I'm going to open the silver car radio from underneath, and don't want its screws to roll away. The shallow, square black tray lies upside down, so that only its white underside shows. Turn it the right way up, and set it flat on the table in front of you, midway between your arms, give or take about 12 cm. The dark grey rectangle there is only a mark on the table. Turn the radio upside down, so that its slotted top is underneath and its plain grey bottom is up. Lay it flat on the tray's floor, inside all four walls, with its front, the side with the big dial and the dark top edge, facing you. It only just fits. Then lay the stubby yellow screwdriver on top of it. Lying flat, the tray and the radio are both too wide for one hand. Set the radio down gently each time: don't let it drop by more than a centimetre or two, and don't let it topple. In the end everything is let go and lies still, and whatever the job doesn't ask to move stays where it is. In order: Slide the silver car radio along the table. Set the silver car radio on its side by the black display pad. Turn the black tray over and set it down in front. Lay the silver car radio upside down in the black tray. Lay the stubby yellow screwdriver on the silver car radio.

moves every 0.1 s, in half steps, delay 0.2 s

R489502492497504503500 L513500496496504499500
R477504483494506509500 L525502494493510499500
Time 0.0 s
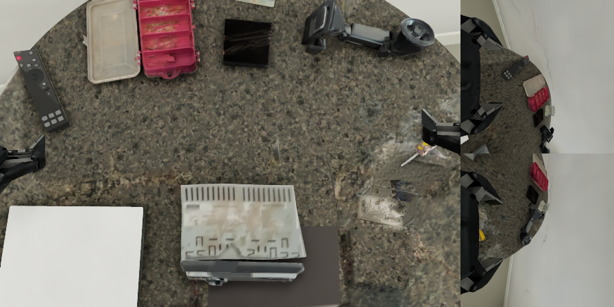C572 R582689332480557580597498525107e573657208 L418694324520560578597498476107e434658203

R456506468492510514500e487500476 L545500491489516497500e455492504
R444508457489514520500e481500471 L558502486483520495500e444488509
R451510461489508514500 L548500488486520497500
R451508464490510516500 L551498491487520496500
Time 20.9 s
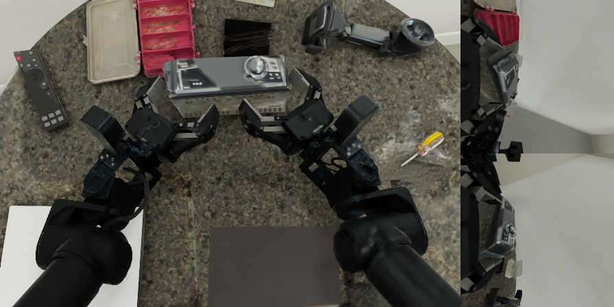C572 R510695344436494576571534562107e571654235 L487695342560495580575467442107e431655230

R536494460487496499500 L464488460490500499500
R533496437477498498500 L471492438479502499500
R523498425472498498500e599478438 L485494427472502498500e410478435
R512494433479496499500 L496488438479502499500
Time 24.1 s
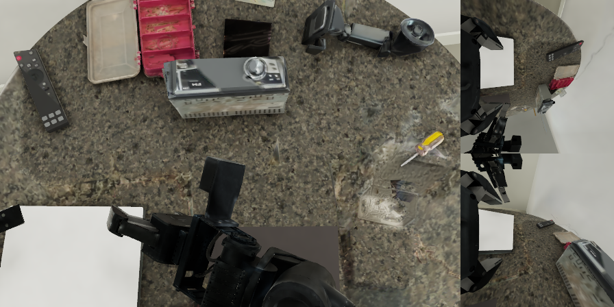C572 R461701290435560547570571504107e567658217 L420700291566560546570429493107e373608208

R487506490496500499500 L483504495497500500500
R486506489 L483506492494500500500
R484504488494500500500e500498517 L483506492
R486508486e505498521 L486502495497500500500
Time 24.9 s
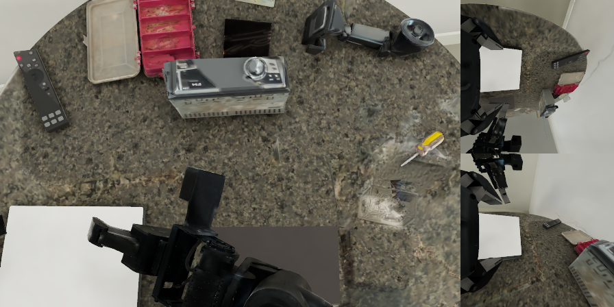C572 R456703287436563543570571499107e566658220 L414702288566563541570429497107e373606209

R496502496e506498511
R497502497e506498511
R501504499
hold
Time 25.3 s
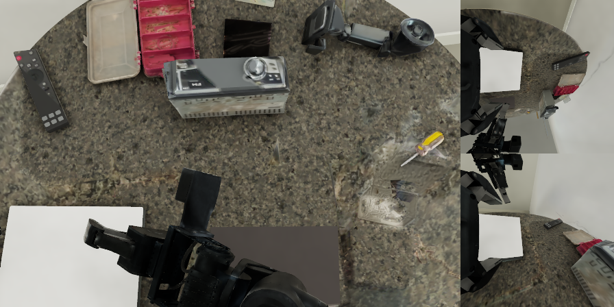C572 R455703286436563543570571499107e565658221 L413702287566563540570429498107e373606209

hold
hold
hold
hold
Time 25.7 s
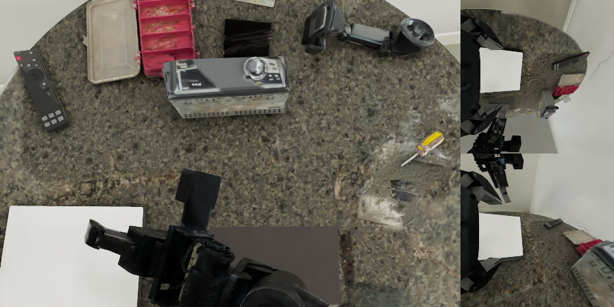C572 R456703286436564543570571499107e566658222 L413702287566563541570429498107e373606209

hold
R499514513 L502514513
R498528525499502499500 L505530524500500503500
R496542538500502497500 L511542541
R492546545500502497500 L511548547503496503500
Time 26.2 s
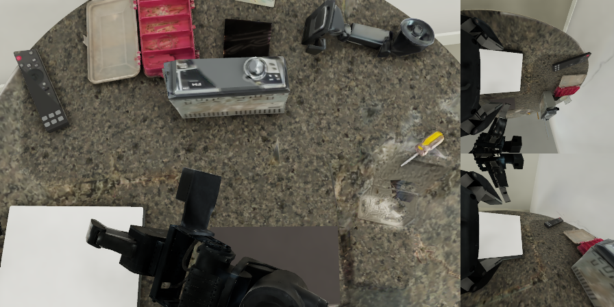C572 R456707288437565542571570499107e564657223 L414706289566564540571429498107e375611210

R495542543501504496500 L511542544
R491534533e481494537 L510538530
R486532520e485492536 L510534521
R487530513 L512530514
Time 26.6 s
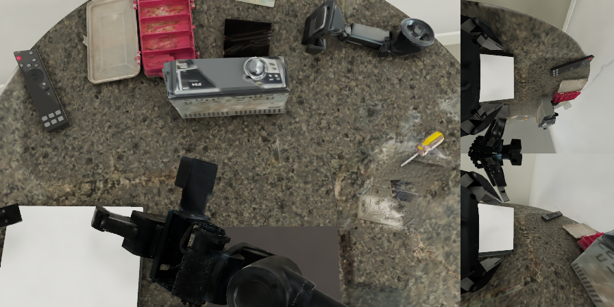C572 R455716295439566544572569497107e560657228 L415715296564565541572430498107e380622213

R487522510 L509524511
R485512504 L513514507
R483506500 L514508503
R480502497e489494517 L514506500
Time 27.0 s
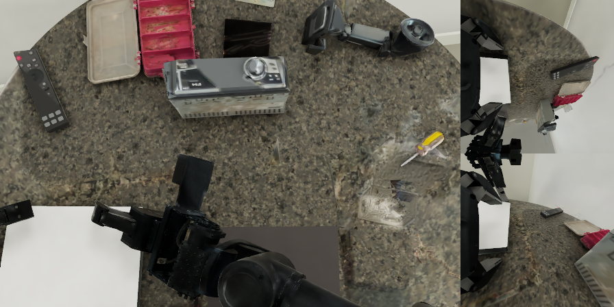C572 R453721297439566544573569497107e557656232 L418720297564565541572430498107e383627215

R482502499e492494520 L514504500
R483500497 L516502498
R483500497 L517498497
R486498495 L515498496
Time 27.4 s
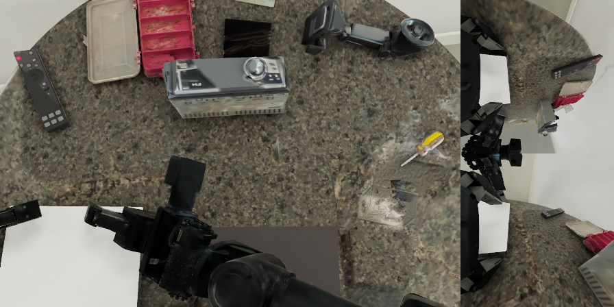C572 R450721297439566544572569497107e555655234 L420721298564565542572431498107e384628215

R489498492 L515496496
R489498492e499498510 L515496496
R489498492e499498510 L515496496
R490498490 L517496497
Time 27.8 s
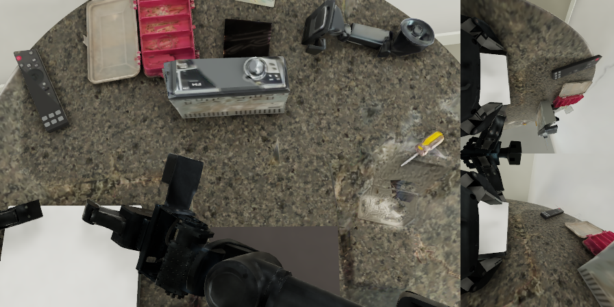C572 R450721298440566545573569497107e554655235 L419721298562566542573432498107e384628215

R490498490 L517496497
R490498490 L517496497
R490498490 L517496497
R490498490 L517496497
R490490490 L517488497
R491480489 L517478497
R489450489 L515452496499502496500
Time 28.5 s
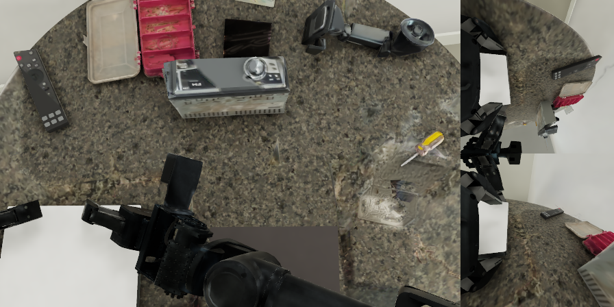C572 R450722298440566545573568497107e555655236 L420721297562566542573432499107e383626214

R484426488 L513430496
R481400488 L513408493
R484388485e526496511 L515398484503502497500
R483380480507498507500e526496508 L514396477507504498500
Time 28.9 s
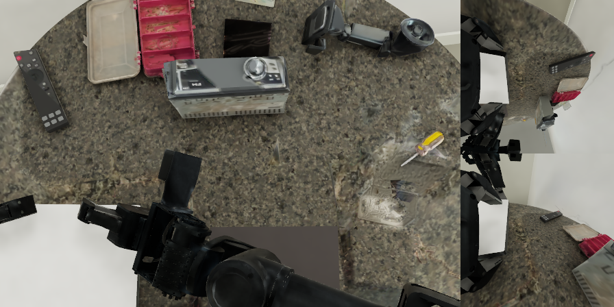C572 R450711296441568544574567497107e559655236 L420709297563566542573431500107e378617212

R484380479514496505500 L515398470510504498500
R487398476523496505500 L512424470513504498500e468340541
R490440485517496505500 L524464467510506498500e487382554
R494454480518496504500 L529474461514506500500
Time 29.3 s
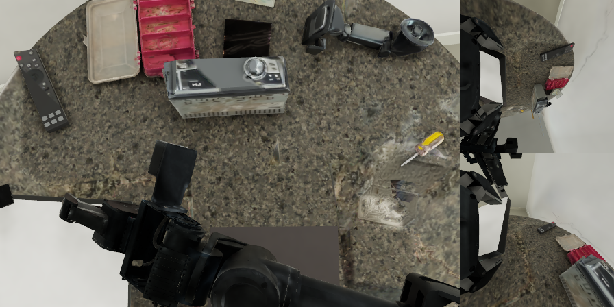C572 R449690294440563550574568503107e564654237 L419687297562560550573432492107e371596213

R498444482531498502500 L533458463525506497500
R497434475537496505500 L531452463531504497500
R507442473535494504500 L538452470534504497500
R515442479537494502500 L545448480535504495500
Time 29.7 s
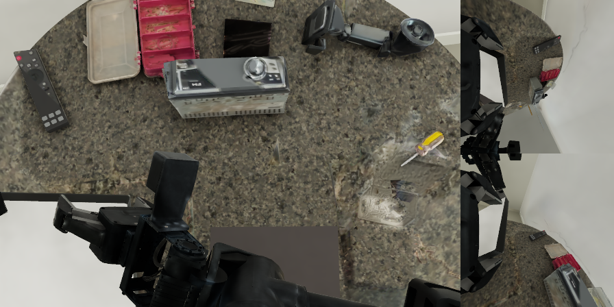C572 R452681293441552562574565516107e568654236 L422680293562551560574436479107e370580220

R524444484538494504500 L552450486535502495500
R530448487538494504500 L556454491535502495500
R545464491533494504500 L571466493534502494500
R556476493530494504500 L581478497531500494500
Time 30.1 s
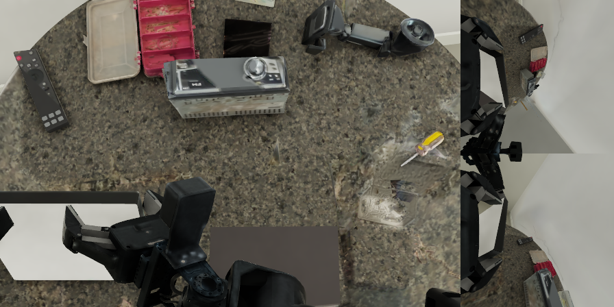C572 R459671292440533573574557535107e576653234 L429670291562534571574444462107e370583217

R547484495523494502500 L569482500523500494500
R545488494520494503500 L565482505521500495500
R555486498523494502500 L572484509525502497500
R561492498523494502500 L578486509525502497500
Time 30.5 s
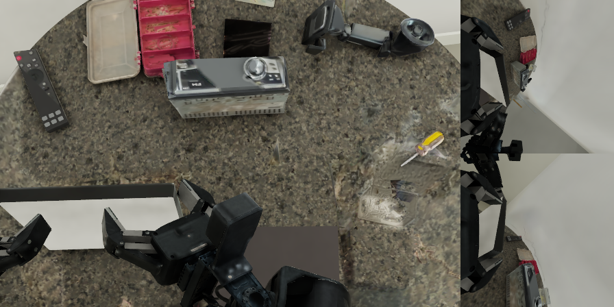C572 R471668294439519577573550545107e587650232 L441668292561521576574451453107e371598208

R559494499520494503500e548482471 L575488512521500495500
R562500502516494501500e546480470 L575490514518500495500
R564502503513496501500 L577492513517500497500
R564502506513498501500 L577494513514500497500
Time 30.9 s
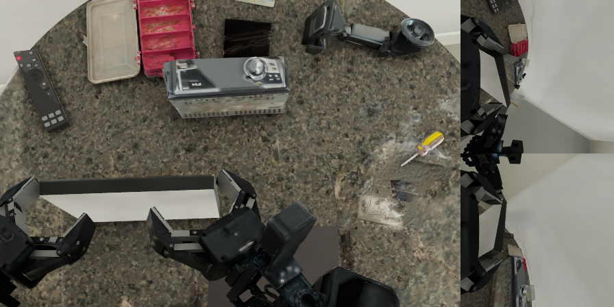C572 R485668295438507578572544554107e598645229 L455668294561509579574459447107e377615200

R564504509511498500500 L577496513511500497500
R564504509511496500500 L577498513511500497500
R561502509511496500500 L574498513511500497500
R554504508508496500500 L565498510508502497500
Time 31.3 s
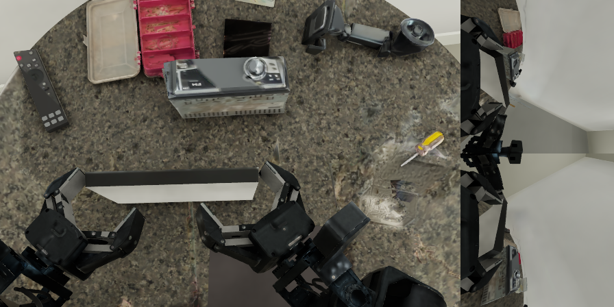C572 R499668298437500578571539558107e605641226 L469668297561502580574464444107e386629198

R541502506506498500500 L555498509507502498500
R530502504506498500500e510494484 L547498506506500500500
R521500501504496501500e507496484 L538498504504500499500
R518500498504498501500 L533496501
